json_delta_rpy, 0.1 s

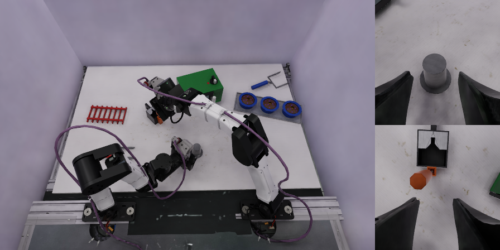R 386 95 126, 48 46 -75, 70 -71 1, 45. L 230 -21 73, 70 -70 -15, -71 -70 -1, 62. Camera -168 3 941, 51 0 -86, -1 -100 0

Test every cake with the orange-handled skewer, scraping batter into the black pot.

{"right": {"position": {"x": -0.1, "y": -0.3, "z": 0.1}, "grip": 0.47}}
